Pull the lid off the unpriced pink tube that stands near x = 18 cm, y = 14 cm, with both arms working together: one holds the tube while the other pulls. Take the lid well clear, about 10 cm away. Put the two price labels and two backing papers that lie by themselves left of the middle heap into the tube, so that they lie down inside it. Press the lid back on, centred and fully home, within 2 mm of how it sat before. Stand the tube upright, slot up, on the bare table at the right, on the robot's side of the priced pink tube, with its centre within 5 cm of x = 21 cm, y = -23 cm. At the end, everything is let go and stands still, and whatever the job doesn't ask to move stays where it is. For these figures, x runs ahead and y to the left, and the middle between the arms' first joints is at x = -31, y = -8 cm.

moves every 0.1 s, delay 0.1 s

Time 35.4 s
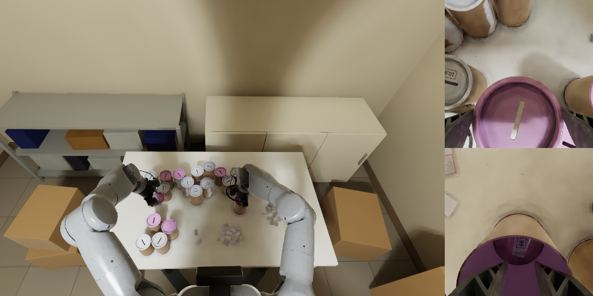C550 R533787393495600500486500599021e569685334 L427764385531594513539500408070e413658314

hold
R500486499
R500472499
R500463503
R499462503
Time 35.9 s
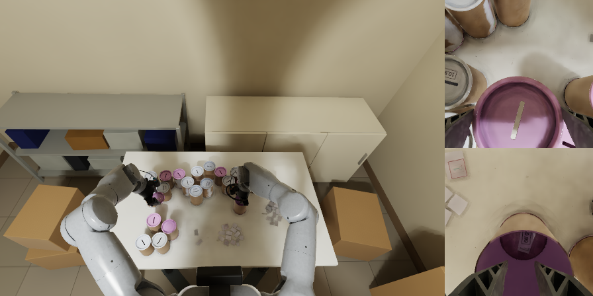C550 R533781392496600498486501599021e570682333 L427764385531594513539500408070e413658314

R487474493500495503500
R475486484498490506500
R473494480497489506500
R473499481498490506500
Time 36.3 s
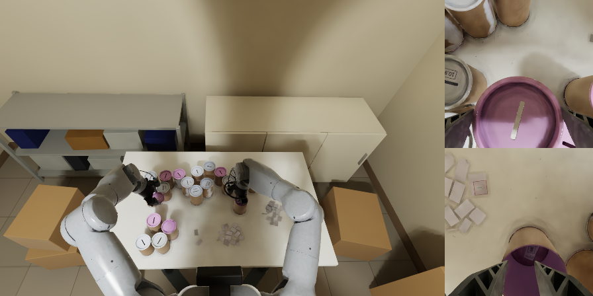C550 R527772388491599496477502597021e572676332 L427764385531594513539500408070e413658314

R472503480498490506500
R471505479497489506500
R481504486498493504500
R480506486498493504500
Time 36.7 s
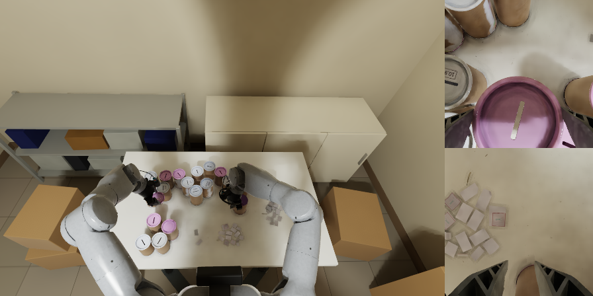C550 R517773379484598490464504593021e571677332 L427764385531594513539500408070e413658314

R475508482498491506500
R470511478497489506500
R481507486498493504500
R481508487498493504509
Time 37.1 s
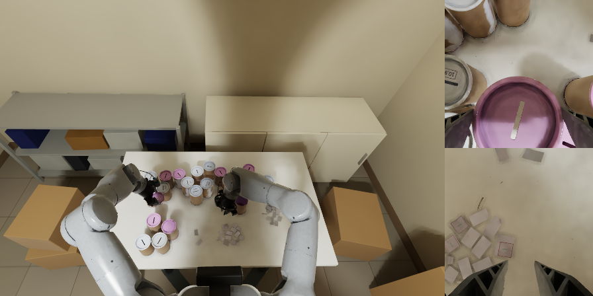C550 R509777372479597484453504588021e569679333 L427764385531594513539500408070e413658314

R476511484498491505509
R471515479497489506505
R481510486498493504500
R482510487498493504500
